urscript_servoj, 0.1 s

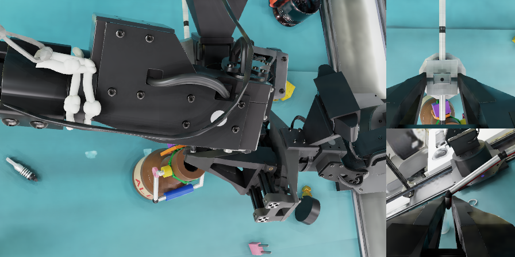R joints 10 -4 41 29 -36 4, -47 9 248, 8 99 -7, 88 -11 -46, 3. L joints -6 9 -14 32 84 -100, 52 16 276, 50 -23 -84, -4 -97 25, 28. Camera -114 199 696, 19 -38 -90, -9 -92 37
servoj([0.1816, -0.0765, 0.7165, 0.5096, -0.6350, 0.0762]) # right
rq_move(244) # right
servoj([-0.1112, 0.1519, -0.2516, 0.5571, 1.4601, -1.7479]) # left
rq_move(151) # left

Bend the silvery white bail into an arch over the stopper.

servoj([0.1270, -0.0603, 0.7662, 0.3372, -0.6645, -0.0469]) # right
rq_move(255) # right
servoj([-0.1112, 0.1519, -0.2516, 0.5572, 1.4623, -1.7479]) # left
rq_move(255) # left
